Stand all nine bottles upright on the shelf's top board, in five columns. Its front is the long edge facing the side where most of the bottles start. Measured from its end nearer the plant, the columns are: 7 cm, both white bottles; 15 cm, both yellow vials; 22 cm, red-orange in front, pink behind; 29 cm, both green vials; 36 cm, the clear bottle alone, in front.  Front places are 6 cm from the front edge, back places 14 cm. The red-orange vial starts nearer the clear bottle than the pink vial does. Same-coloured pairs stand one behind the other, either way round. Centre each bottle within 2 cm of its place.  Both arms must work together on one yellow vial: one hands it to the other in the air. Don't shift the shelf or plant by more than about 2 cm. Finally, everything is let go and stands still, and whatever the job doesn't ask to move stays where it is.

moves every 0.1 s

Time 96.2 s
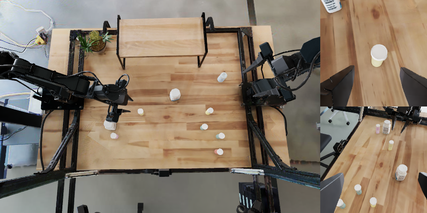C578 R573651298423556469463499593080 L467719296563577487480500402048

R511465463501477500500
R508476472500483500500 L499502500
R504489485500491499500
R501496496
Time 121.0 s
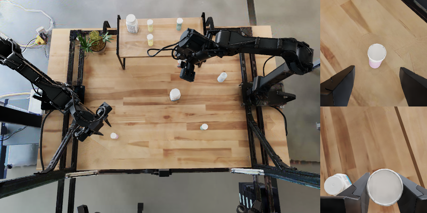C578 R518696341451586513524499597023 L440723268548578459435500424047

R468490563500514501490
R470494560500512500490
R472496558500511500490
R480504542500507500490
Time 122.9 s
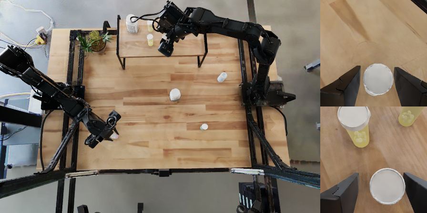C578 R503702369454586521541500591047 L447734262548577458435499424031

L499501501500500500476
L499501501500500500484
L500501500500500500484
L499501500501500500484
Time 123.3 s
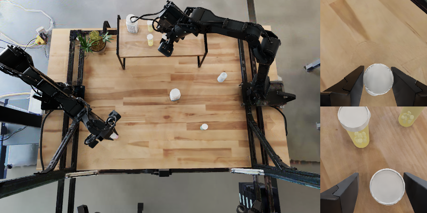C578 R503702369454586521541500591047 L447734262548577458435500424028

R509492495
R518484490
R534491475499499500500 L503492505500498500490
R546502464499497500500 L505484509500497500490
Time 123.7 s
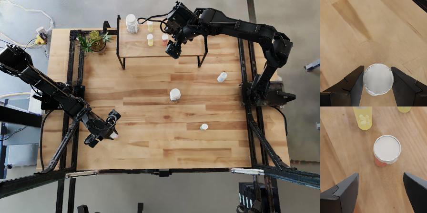C578 R513699362454586520540500592047 L447733263549577459436500423028

R547514451500493499500 L513474522500492500490
R541518444500490500500 L519467533500487500490
R534521438500486501500 L525463544500483500490
R529522437500484501500 L527461550500481500490
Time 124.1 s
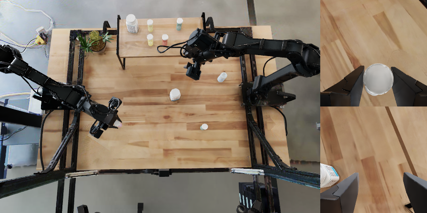C578 R530706340451586513526500597047 L455720277555578469452499412028

R525521435501481502500 L529461554500481499490
R523520434501479503500 L529463554500481499490
R523521433500477503500 L530464555500481499490
R522520432500475503500 L530464555500482500490
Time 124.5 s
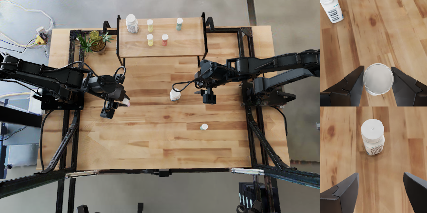C578 R541714313446584497495500600047 L467705300562577485477500403028

R524521433500474502500 L529465555500484500490
R526520434500473502500 L529467555500485500490
R528519438499473502500 L529468556500486499490
R530519442499474502500 L529468557500487499490
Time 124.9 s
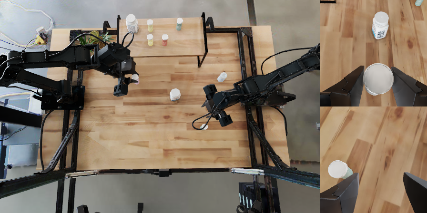C578 R552722287449583477458500591047 L478692323564577498498499400028

R522517457499480502500 L529469557501489500490
R514515470500487501500 L528470557501489500490
R505508486500494500500 L527472558500490500490
R502503495 L527474560500491499490
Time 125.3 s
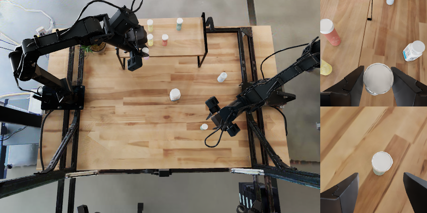C578 R558726277452582468444500583047 L489681347563577508514499401028

L526480562500491500490
L526484563501492500490
L525497563500492500490
L524507562500493499490
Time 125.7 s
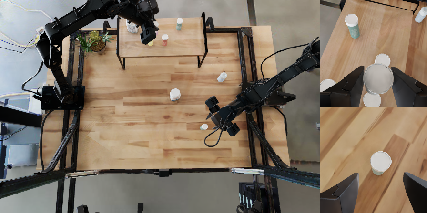C578 R558727277452582468444500583047 L499678373562577515525499403028

L526522554500494499490
L527531545501496500490
L521530527
L512526514
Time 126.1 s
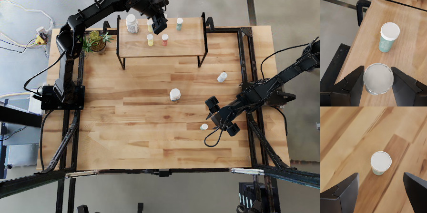C578 R558727277453582468444500583047 L507690388561577519529500404028

L505514505
L502504501
hold
L500498499
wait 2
R495509498 L500506500
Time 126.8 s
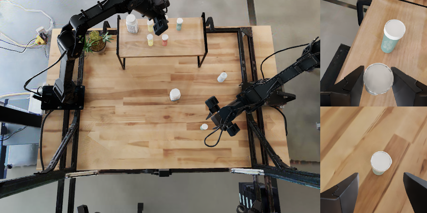C578 R557727277453582468444500583047 L508693389561577519529500404028

R491517495 L501513500
R487523493 L500514500
R486525492500501500500 L500511500
R488520494 L500505500500500500521
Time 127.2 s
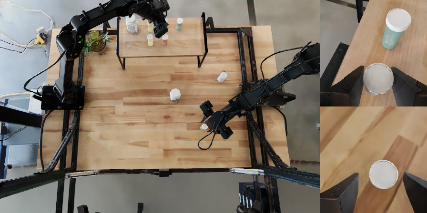C578 R553736274453582468444500583047 L508698389561577519529500404029

R492515496 L500501500500500500521
R496508498500500500463 L500501499500500500516
R499503499500500500463
R500500501500501500475
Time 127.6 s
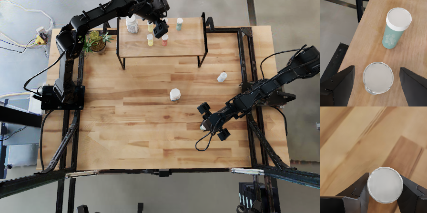C578 R551739273452582468444500583024 L508698389561577519529500404047

R500500500500501500487
R500500500500500500487
R500500501500500500487
L493489498
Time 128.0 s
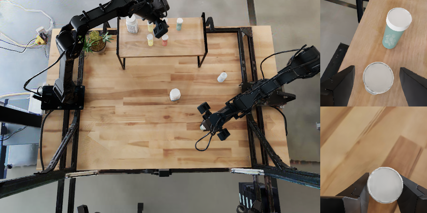C578 R551739273452582469445500583024 L508697389561577519529500404047

L485479495
R499492505500502500490 L479476482
R497483510500504500490 L477479472499502500500
R491473529500511500490 L486489451499506501500
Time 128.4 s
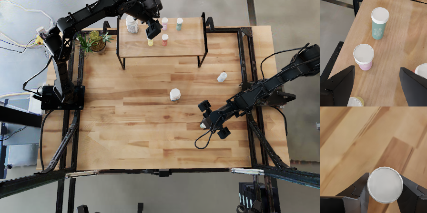C578 R550734276451582471448500586024 L500688380562577518527500404047

R486468546500517501490 L493497437499508502500
R483469559500523501490 L502507428499508502510
R481470563500525500490 L506513430499507502510
R481471567499526500490 L510521432499506503514
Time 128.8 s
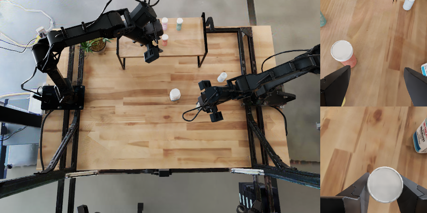C578 R542723300444582488478499597024 L502691352561579510517500401058

R481470568499526501490 L512525434499505503509
R481467566500524501490 L513533438499505503513
R481464563500522500490 L514536440499505503509
R482461561500520500490 L514540446500506503505
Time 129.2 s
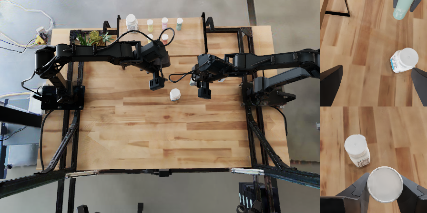C578 R534709326443582506511500599024 L508704327558581505509499400072

R482460561500519500490 L514541450500507502500
R482466565500519501490 L512535464500506501500
R483472568500518501490 L511526476500505500500
R484481567500516500490 L506513490
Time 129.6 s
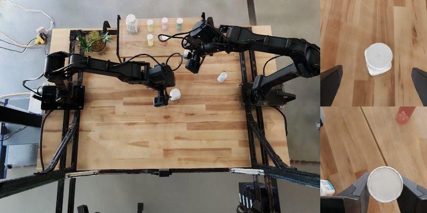C578 R526697352446582521536500593024 L513716314557582501501500400073

R484487564500515500490 L502505497
R488499547500510500490
R493508531500506500490
R496507514
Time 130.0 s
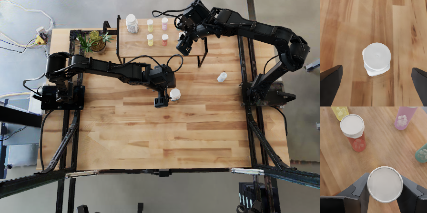C578 R521697369450582527548500588024 L513717314557582500501500400073

R498502505
R500498500
hold
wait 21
R499507500 L506509500
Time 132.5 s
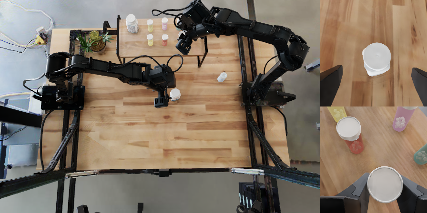C578 R521697370449582528548500588024 L513717314557582500501500400073

R499515500 L512517500
R500515500 L516524499
R500511500 L517524499
R500505500500501500525 L514519500
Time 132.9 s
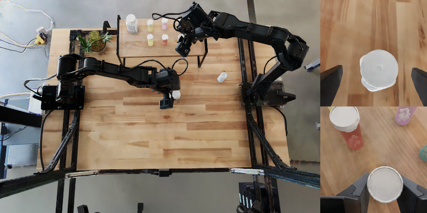C578 R521702369449582527548500588026 L519726314557582500501500400073

R500502501500501500525 L511513500
R500500500500500500518 L505508500500500500460
L502502500500500500460
L501499500500500500467
